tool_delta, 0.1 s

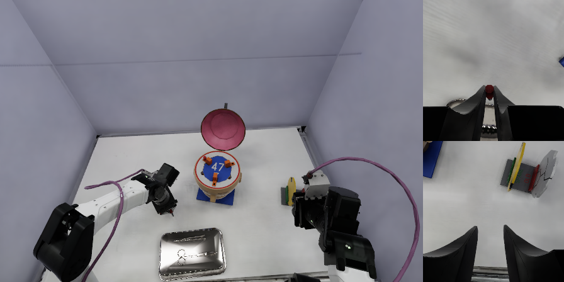R 264 658 272, -8 64 76, 99 -1 11, 34. L -185 822 347, -5 96 28, 86 -11 49, 11. Camera 878, -2 76 65, 100 2 0

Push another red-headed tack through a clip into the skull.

R500500500500500500501 L519554431475544532489
